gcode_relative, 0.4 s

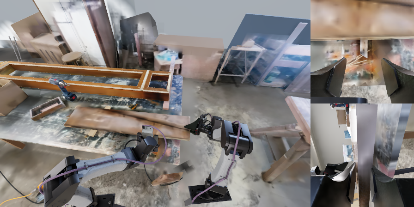R 376 -268 79, 59 78 -22, -7 -23 -97, 24. L 278 -8 119, 82 -26 -51, -27 -96 6, 70. Camera -70 -33 852, 67 -3 -74, -8 -100 -3

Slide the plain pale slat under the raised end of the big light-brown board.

T1 G91 G1 X-2.4 Y0.1 Z-10.4 A0.8 B0.6 C0.0 S0.0
T2 G91 G1 X0.0 Y0.0 Z0.0 A0.0 B0.0 C0.0 S69.3
